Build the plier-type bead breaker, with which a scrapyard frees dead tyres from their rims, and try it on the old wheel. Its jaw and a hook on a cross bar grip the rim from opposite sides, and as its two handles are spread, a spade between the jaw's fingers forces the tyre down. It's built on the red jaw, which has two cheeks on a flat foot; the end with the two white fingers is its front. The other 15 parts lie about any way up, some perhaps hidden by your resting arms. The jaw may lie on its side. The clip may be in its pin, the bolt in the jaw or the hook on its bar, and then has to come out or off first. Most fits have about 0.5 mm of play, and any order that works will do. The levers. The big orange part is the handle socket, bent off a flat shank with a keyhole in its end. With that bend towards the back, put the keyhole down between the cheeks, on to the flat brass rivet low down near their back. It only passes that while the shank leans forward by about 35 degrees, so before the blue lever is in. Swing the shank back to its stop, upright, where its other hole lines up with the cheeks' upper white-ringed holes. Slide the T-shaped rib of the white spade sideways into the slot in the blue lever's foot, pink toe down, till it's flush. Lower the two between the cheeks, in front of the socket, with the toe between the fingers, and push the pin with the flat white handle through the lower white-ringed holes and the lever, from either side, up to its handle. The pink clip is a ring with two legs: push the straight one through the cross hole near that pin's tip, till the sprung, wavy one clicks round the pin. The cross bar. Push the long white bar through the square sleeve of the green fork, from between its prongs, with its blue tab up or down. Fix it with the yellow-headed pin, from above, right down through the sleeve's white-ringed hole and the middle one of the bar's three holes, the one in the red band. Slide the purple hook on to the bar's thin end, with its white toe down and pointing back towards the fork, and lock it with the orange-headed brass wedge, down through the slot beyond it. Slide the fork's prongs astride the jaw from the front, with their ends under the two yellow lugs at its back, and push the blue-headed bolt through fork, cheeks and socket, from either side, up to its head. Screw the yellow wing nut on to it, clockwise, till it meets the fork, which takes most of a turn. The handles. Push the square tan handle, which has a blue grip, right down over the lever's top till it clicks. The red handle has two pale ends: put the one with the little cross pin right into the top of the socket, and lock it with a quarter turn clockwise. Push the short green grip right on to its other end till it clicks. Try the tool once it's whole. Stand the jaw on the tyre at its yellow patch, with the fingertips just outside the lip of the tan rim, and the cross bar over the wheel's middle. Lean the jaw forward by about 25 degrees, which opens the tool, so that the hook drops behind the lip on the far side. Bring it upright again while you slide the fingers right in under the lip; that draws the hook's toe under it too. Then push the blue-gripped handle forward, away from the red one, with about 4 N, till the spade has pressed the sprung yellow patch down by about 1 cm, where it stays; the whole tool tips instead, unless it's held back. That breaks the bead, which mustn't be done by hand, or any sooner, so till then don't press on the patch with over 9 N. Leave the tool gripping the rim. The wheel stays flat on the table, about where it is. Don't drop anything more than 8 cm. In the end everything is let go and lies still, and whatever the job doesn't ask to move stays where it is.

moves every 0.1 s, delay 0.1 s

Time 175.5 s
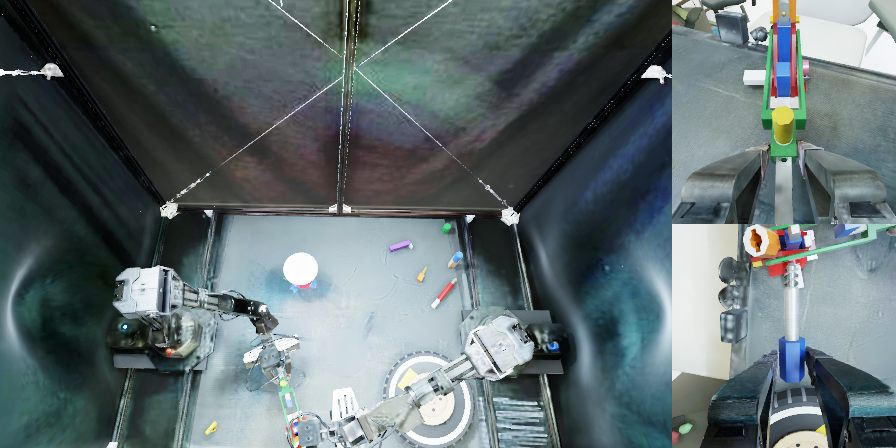C563 R506765252476597496486500599020 L468794279528557423594500535019

L503500495
L503500495
L502500495
L502500496
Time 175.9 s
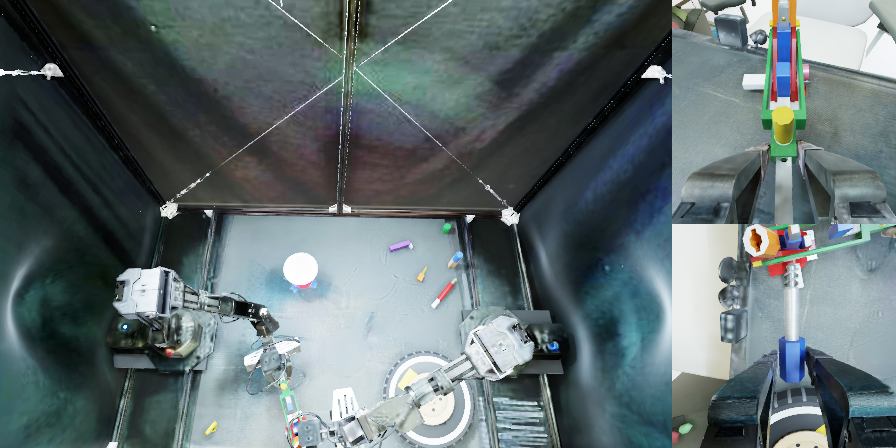C563 R506765252476597496486500599020 L468794277528557423594500535019

L502500496
L502500498
hold
hold
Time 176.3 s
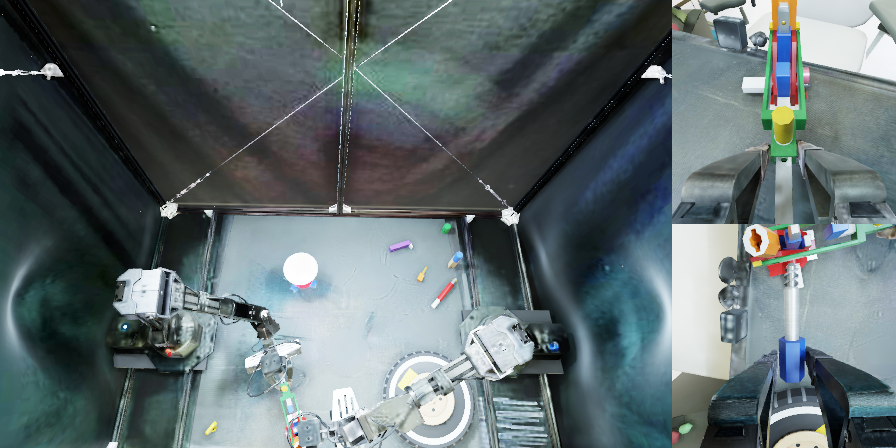C563 R506765252476597496486500599020 L469794276528557423594500534019

hold
R499515501500497500490
R499530501500494500490
R499540501500492499490
R499543502500492499490
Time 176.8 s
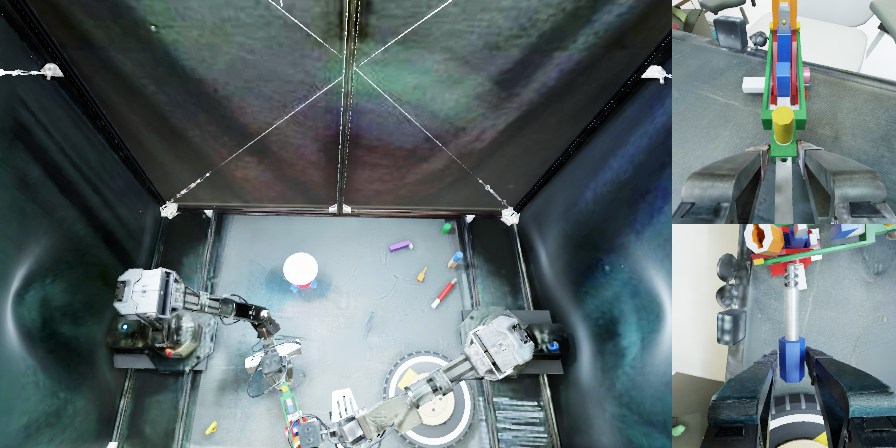C563 R506772251476597495479500598020 L469794276528557423594500535019

R499547503501493499490
R499550505501493499490
R498548506501494498490
R497546506501494498490
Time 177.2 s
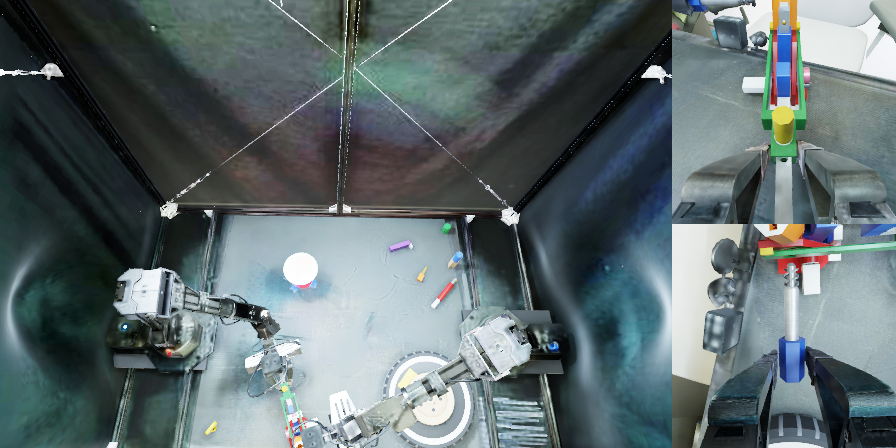C563 R505788251476597493468499595020 L469794276528557423594500535019

R494534505501496498490
R491525504
R494516504
R494508503
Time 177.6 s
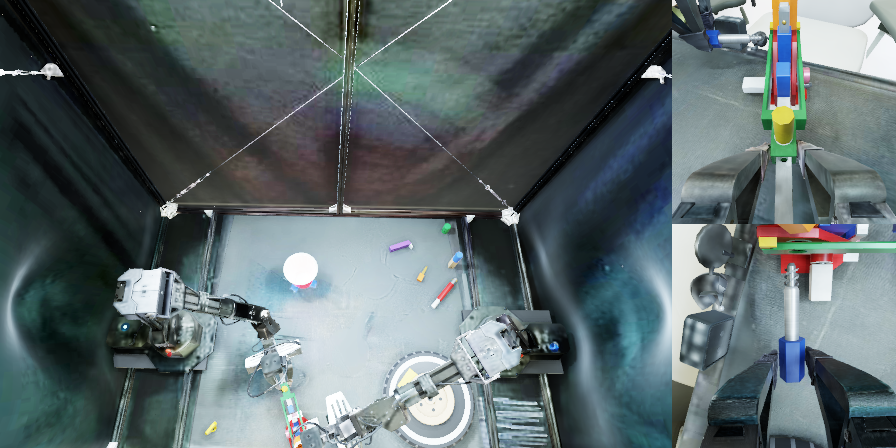C563 R504794251478597493465499594020 L469794276528557423594500535019

R495503503
R494503503
R495503504
R495504503
R496502504
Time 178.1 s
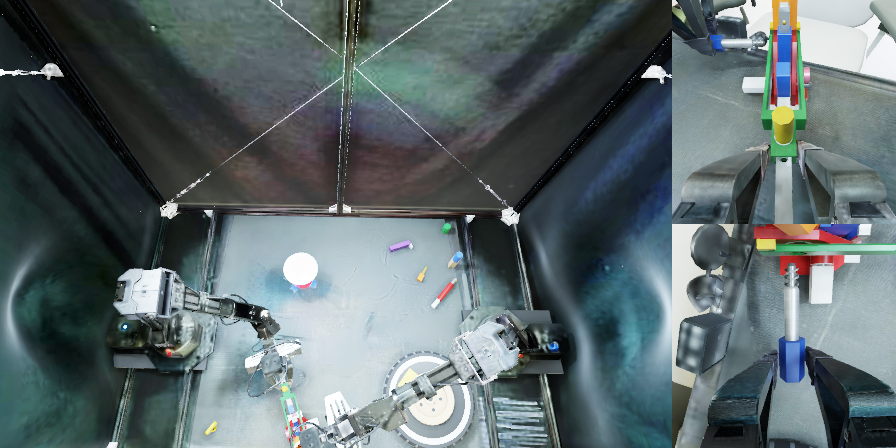C563 R503795252478597493466499594020 L469794276528557423594500535019

R497501502
hold
hold
hold
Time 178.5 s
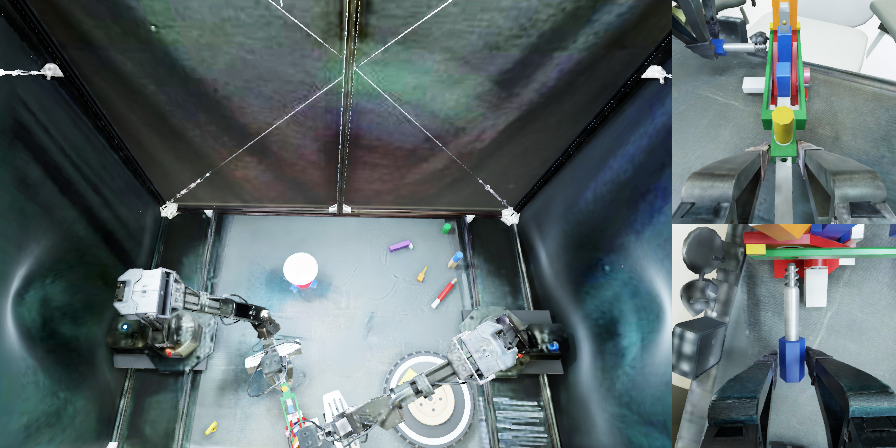C563 R503795252478597493466499594020 L469794276528557423594501535019

hold
hold
L499499500
R499500499 L499498500
R498500499
R498500499
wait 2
